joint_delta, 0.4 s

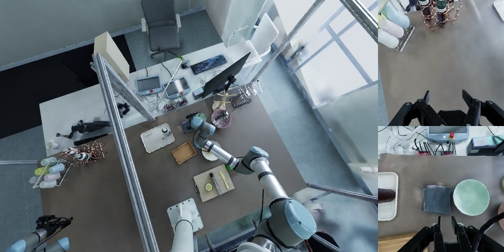R joints 60 -51 66 -73 124 41, 729 -382 115, 10 0 -99, 3 -100 0, 32. L joints -89 -74 -108 -102 -138 8, 404 785 252, 13 -5 -99, -31 -95 1, 88. Camera 469 -233 1409, 22 -8 -97, -37 -93 0

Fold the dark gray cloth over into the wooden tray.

R456645263617476545499
